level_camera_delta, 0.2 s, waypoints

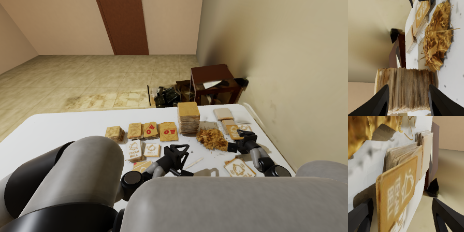R 353 564 390, -13 41 90, -6 -91 40, 60. L 51 466 249, 75 20 62, 0 95 -31, 39. Base. Camera 603, 0 72 69, 100 0 0

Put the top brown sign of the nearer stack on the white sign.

R498498506500500500501 L500500500500500500501 B500500500
